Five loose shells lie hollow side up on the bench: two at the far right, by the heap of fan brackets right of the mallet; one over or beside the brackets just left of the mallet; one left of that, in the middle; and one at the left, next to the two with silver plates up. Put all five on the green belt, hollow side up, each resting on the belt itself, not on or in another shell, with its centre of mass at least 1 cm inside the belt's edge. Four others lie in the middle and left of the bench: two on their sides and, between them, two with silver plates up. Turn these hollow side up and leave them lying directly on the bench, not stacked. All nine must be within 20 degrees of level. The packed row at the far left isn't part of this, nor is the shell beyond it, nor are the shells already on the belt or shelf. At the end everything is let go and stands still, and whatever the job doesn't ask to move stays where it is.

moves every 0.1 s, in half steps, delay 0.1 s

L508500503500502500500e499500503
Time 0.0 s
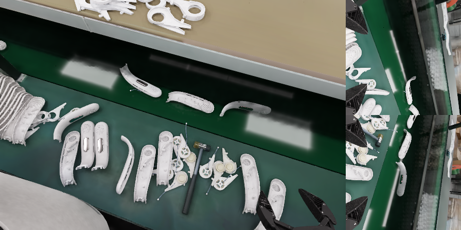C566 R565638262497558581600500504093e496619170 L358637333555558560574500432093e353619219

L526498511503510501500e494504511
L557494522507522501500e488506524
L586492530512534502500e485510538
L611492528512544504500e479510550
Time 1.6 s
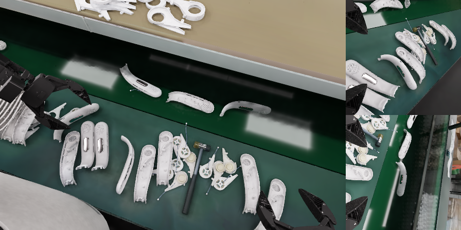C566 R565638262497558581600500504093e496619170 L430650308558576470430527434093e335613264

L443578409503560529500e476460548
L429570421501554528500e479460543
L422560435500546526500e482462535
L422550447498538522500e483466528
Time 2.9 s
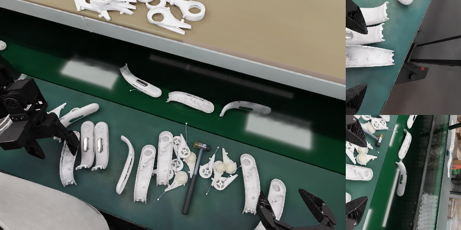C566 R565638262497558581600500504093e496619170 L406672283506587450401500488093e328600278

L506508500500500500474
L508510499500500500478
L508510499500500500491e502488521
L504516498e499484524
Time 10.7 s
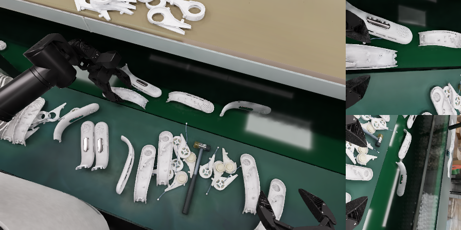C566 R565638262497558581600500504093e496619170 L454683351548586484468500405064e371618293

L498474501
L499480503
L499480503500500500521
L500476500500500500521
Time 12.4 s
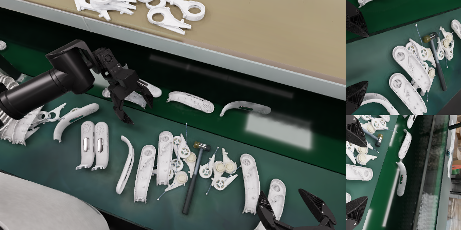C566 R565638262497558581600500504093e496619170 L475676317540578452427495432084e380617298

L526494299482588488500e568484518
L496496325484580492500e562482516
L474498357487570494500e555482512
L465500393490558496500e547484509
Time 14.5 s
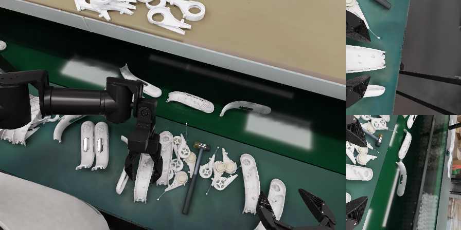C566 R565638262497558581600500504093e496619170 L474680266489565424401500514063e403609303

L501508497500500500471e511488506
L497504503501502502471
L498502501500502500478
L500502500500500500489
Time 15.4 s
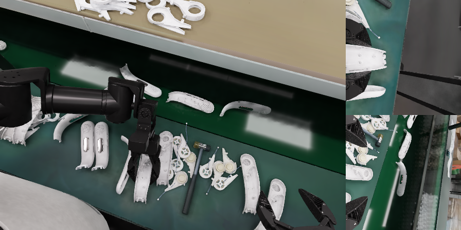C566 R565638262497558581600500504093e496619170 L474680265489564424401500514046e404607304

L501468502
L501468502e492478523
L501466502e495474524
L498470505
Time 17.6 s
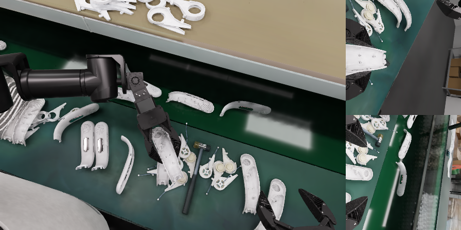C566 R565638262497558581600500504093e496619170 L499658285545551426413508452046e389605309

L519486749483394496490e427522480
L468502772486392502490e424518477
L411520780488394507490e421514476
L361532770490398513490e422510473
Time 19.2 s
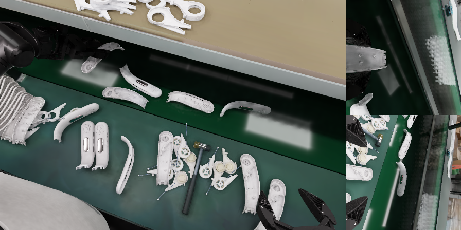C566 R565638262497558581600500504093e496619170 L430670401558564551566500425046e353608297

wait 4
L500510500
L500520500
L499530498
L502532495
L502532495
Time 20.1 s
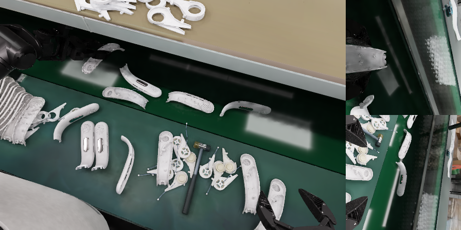C566 R565638262497558581600500504093e496619170 L430673401558564551566500425046e354609297

L500532496
L500532496
L501530497
L503530497
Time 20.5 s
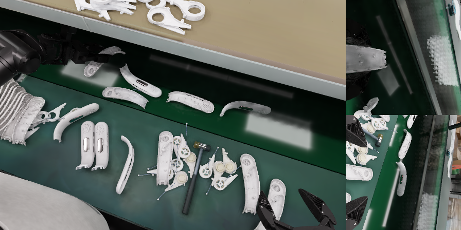C566 R565638262497558581600500504093e496619170 L430678401558564551566500425046e355610296

L503530497
L501520497
L501514497
L502512499
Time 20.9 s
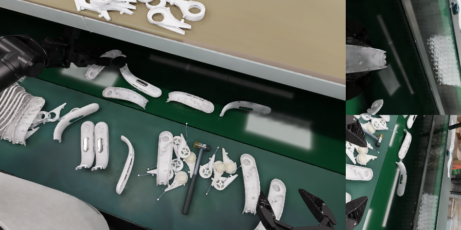C566 R565638262497558581600500504093e496619170 L430682401558564551566500425046e357611296

L504512498499500503518
L504506498499500503518
L503500501500500500515
L502502499500500500506
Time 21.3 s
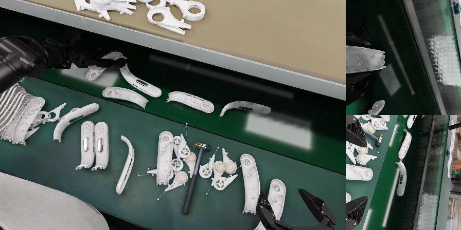C566 R565638262497558581600500504093e496619170 L430683401558564551566500425059e357611296

hold
hold
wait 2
L500488500
L500476500
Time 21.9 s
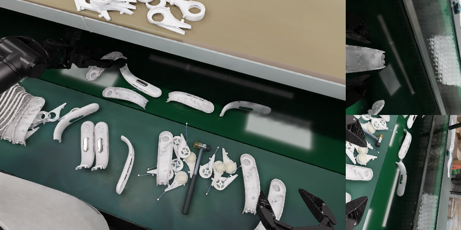C566 R565638262497558581600500504093e496619170 L430683401557565550566500425063e357611296

L499464503
L497464503
L497466503502500499522
L499468503502500499522
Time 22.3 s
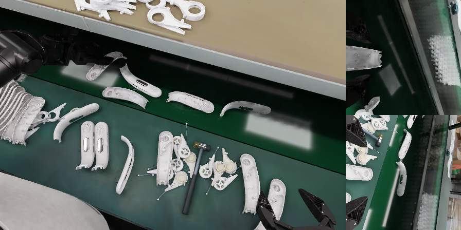C566 R565638262497558581600500504093e496619170 L430678401557565550566500425065e355610297

L499480503500500500518
L499490503500500500507
L499494503
L500496500
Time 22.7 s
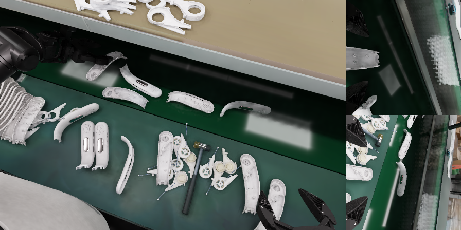C566 R565638262497558581600500504093e496619170 L430675401557565550566500425085e354609297

L500496500
L499496503
hold
hold
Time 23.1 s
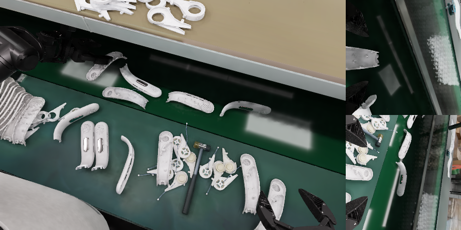C566 R565638262497558581600500504093e496619170 L430675401557565550566500425085e354609297

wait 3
R500500504e502500499
R499500513501498497500e504500500
R495502530503496497500e508500499
R493502546504496494500e514498498
R487504559504496494500e519498499
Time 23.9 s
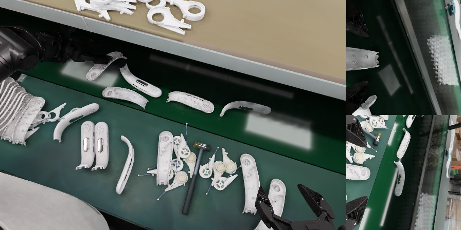C566 R565638266497557582600498505093e498618170 L430675401557565550566500425085e354609297

R478506569506494493500e521496498
R468504582508492493500e525496498
R460504587508490493500e530494499
R451504591508490493500e532494498
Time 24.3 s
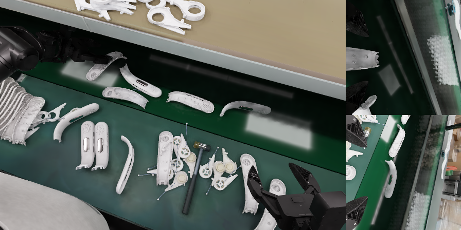C566 R562640280498554584599493507093e502618170 L430675401557565550566500425085e354609297

R440508591510492494500e532492498
R426510588509492496500e530492499
R415516582508492499500e532490498
R406516577509494501500e534490499
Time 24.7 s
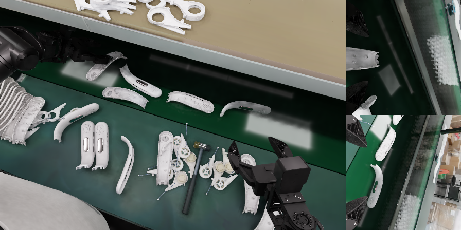C566 R552641298498548588599488509093e508616169 L430675401557565550566500425085e354609297

R399524565506496504500e533488497
R394528552504496505500e534488499
R390530538502498506500e533486497
R391536523499500509500e532484498
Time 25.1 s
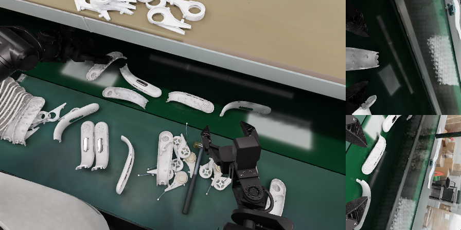C566 R535646310497544590599489509093e515614169 L430675401557565550566500425085e354609297

R391542508497500510500e530484499
R396546493495502509500e529484497
R400552478490504508500e529484497
R407552467489506509500e527484498
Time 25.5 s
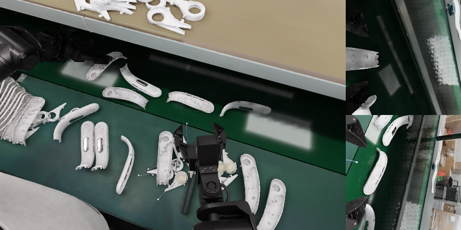C566 R516655312498546589600494505093e521611169 L430675401557565550566500425085e354609297

R415548457488506507500e525484498
R423548449485504506500e523484497
R432546444485504506500e521484498
R443540443485506506500e521484498
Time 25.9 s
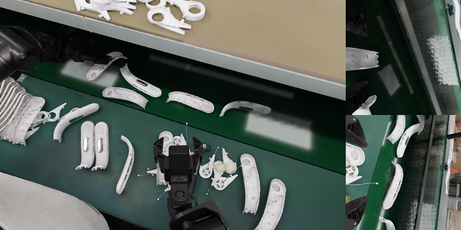C566 R500666302502555584600499499093e526608169 L430675401557565550566500425085e354609297

R451538442484504504500e516486498
R460530449488504503500e514488498
R469522456490504502500e512490497
R477518464492502501500e508492499
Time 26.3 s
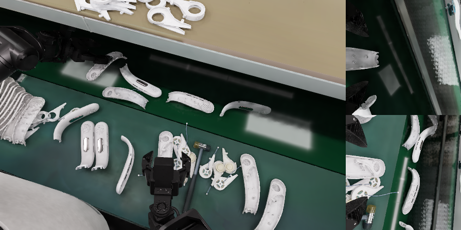C566 R494672292504562579600500495093e529605168 L430675401557565550566500425085e354609297

R487510477e506494498
R493502492e502498499
hold
hold
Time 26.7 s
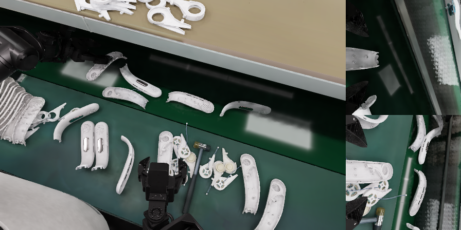C566 R492674289504564577600500494093e530604168 L430675401557565550566500425085e354609297

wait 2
R499504498497500503474
R499508498494500507474
R503508501495500509478
R504504505497500510491
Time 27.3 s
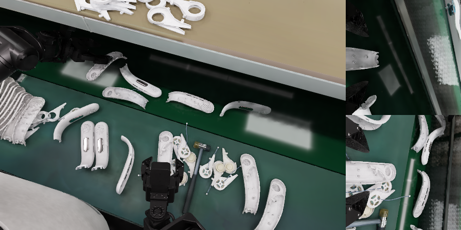C566 R491676288501566575600504495068e530604168 L430675401557565550566500425085e354609297

R506514504
R506526500
R504528498
R499520498
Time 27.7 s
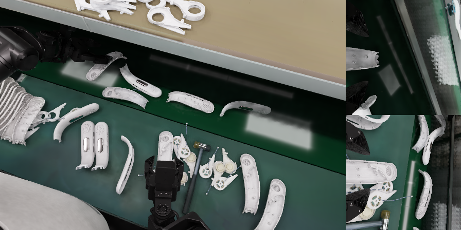C566 R492678288500567575600507495067e530605168 L430675401557565550566500425085e354609297

R500510500500502500469
R500504500500500500469
R503502501500500500475
R504504500499500498488
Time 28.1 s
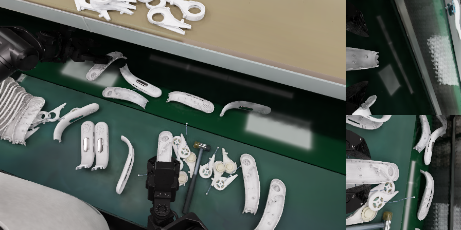C566 R491680288500567575600507494049e530605169 L430675401557565550566500425085e354609297

R504504500499500498488
R502504499500500500488
R502490499
R502478499
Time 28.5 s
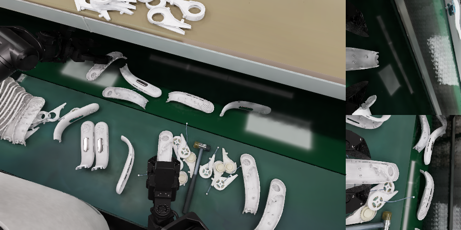C566 R491680289500566575600507494049e530605169 L430675401557564550566500425085e354609297

R500468500
R495460504
R494460502
R497460503
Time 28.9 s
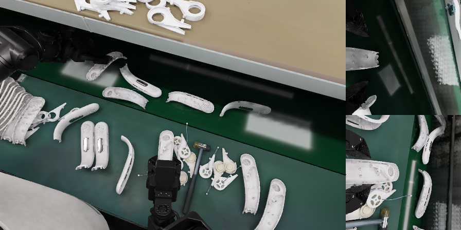C566 R492675288500567574600506494049e531604168 L430675401557564550566500425085e354609297

R497460503
R497460503
R494460502
R494460502
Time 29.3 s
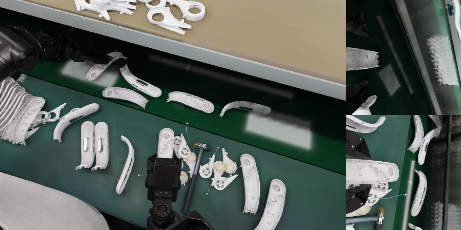C566 R492669288500567574600506494049e533602168 L430675401557564550566500425085e354609297

R495472504
R495484504
R496492502
R496490502
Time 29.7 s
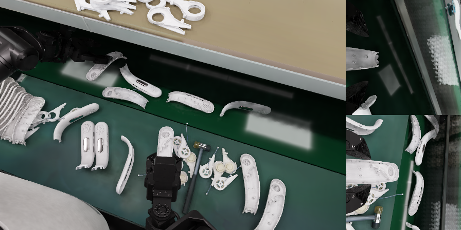C566 R492666288500567574600506494049e534601168 L430675401557564550566500425085e354609297

R496490502
R494490502
R496494502
hold
hold
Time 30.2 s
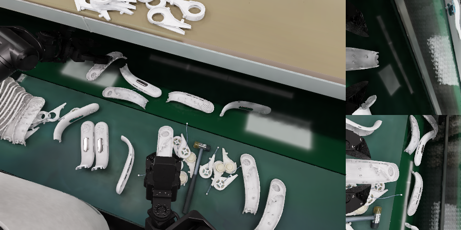C566 R492665288500567575600506494049e534601168 L430675401557564550566500425085e354609297

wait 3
R510504504499502498490e497506503
R541510520501508493490e497512510
R586518543505516485490e497520519
R636528559504526479490e496528528
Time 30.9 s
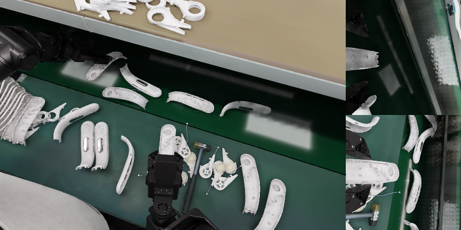C566 R496666291504566575600504491049e533603169 L430675401557564550566500425085e354609297

R678524570507534475490e496536538
R713514578508542473490e495540547
R744504574508548471490e495544558
R764488565511554474490e497544568
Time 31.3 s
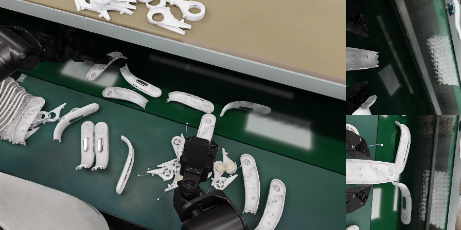C566 R531669304533559573594488467049e533609177 L430675401557564550566500425085e354609297

R778474547513562478490e499542576
R777466523512566482490e500540584
R766462500513568488490e500534591
R745468476513568495490e500528595
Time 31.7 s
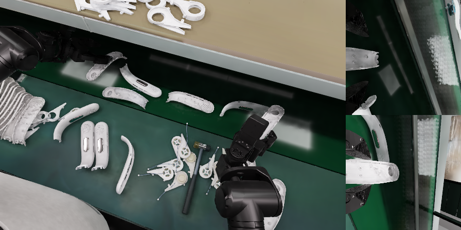C566 R584664311569547555570480431049e532617192 L430675401557564550566500425085e354609297

R715478460513566501490e500520597
R682494448513564510490e501514599
R645510443512560514490e500506597
R608524447512554519490e501500592
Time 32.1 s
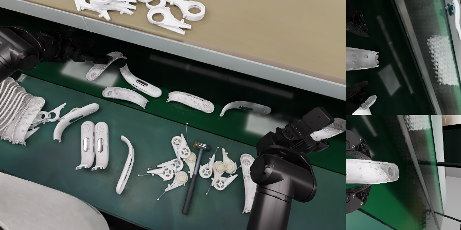C566 R624661303586546524533488406049e532621210 L430675401557564550566500425085e354609297

R571538456511546521490e500494584
R546544469512538523490e500490575
R523548478509532522490e501488566
R507542486506526521490e501488556
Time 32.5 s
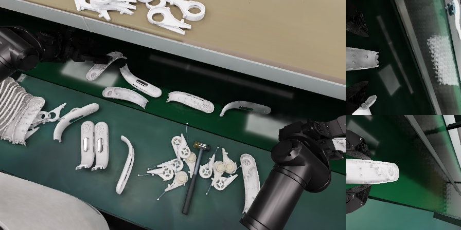C566 R638669294582558500501498400049e532620227 L430675401557564550566500425085e354609297

R498534496505518517490e499490541
R497524499502510510490e500492526
R497514499502504504490e500498511
R498510496
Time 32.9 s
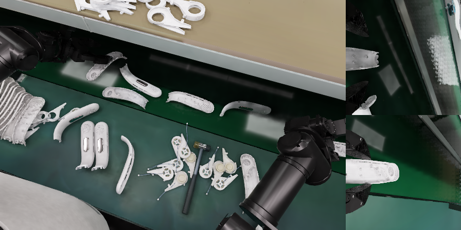C566 R638672294577564495494500400049e532618233 L430675401557564550566500425085e354609297

R498508496
R498508496
R499506498
R499506498
R497506499
R497504499
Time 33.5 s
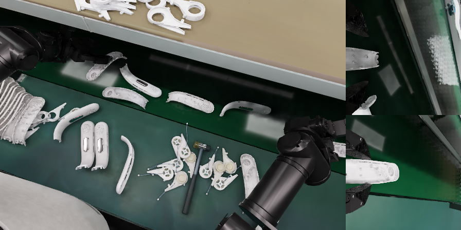C566 R638673294577564495493500400049e532618233 L430675401557564550566500425085e354609297

hold
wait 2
R500514500
R500524500
R499530503
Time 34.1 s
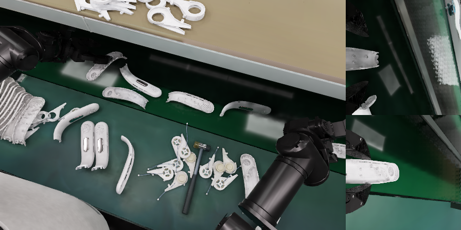C566 R638675293577564495493500400049e532618233 L430675401557564550566500425085e354609297

R500526504
R500526504
R498522505
R498516505
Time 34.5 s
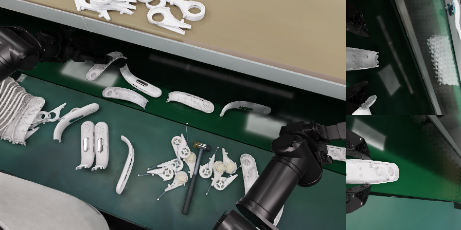C566 R638681293577564495493500400049e532618234 L430675401557564550566500425085e354609297

R500510504
R500510504
R498506505500498500517
R496504506499498503517
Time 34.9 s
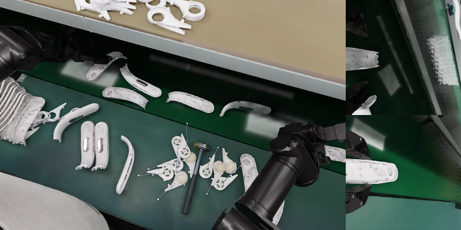C566 R639683293577564495493501400050e532618235 L430675401557564550566500425085e354609297

R495504504499500503514
R499500503500500500506
R500498504
R500498504
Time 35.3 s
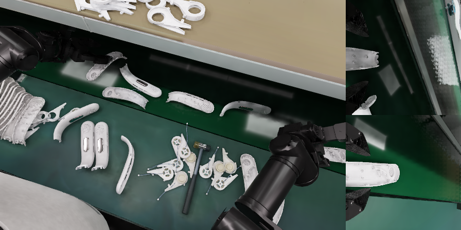C566 R638684293576564495493500400064e532618236 L430675401557564550566500425085e354609297

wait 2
R501486502
R501474502
R503464501
R506462498
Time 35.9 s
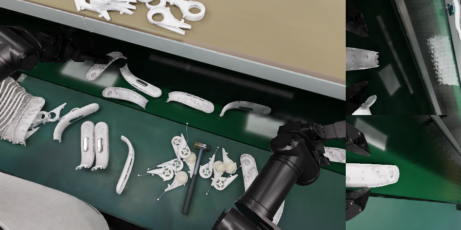C566 R637681294576565495494500400064e532618235 L430675401557564550566500425085e354609297

R506462498501500497521
R506462498501500497521
R506474498500502500516
R506486498500502500506
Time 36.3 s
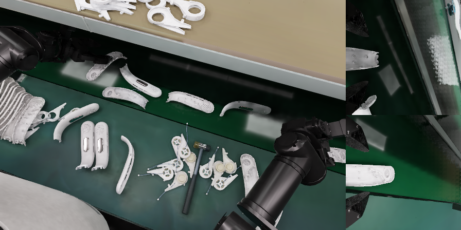C566 R637676294576565495494499400081e532618233 L430675401557564550566500425085e354609297

R504492500
R504494498
R504494498
R504494498
R504496498
R502496499
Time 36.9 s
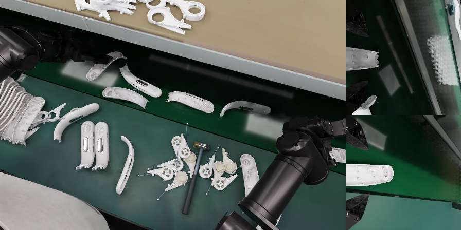C566 R638675294576565494493499400085e532618234 L430675401557564550566500425085e354609297

hold
hold
hold
hold
